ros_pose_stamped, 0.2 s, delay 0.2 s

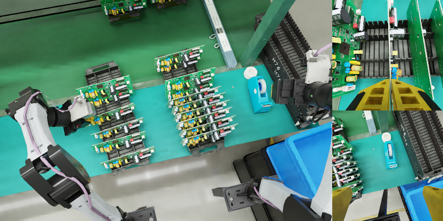R 252 -335 308, 46 -10 -88, -23 -97 0, 94. L 378 273 103, 7 -64 -76, -100 -10 -1, 2. Camera 80 71 939, 30 -7 -95, -23 -97 0
right_pose: {position: {x: 0.2516, y: -0.3350, z: 0.3085}, orientation: {x: 0.963, y: -0.111, z: 0.243, w: 0.026}}
right_gripper: {position: 0.0943}
left_pose: {position: {x: 0.3779, y: 0.2734, z: 0.1026}, orientation: {x: 0.695, y: -0.632, z: 0.256, w: 0.228}}
left_gripper: {position: 0.0019}

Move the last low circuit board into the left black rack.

right_pose: {position: {x: 0.2516, y: -0.3349, z: 0.3085}, orientation: {x: 0.963, y: -0.112, z: 0.243, w: 0.026}}
right_gripper: {position: 0.0944}
left_pose: {position: {x: 0.3791, y: 0.2745, z: 0.0884}, orientation: {x: 0.699, y: -0.628, z: 0.247, w: 0.236}}
left_gripper: {position: 0.0000}
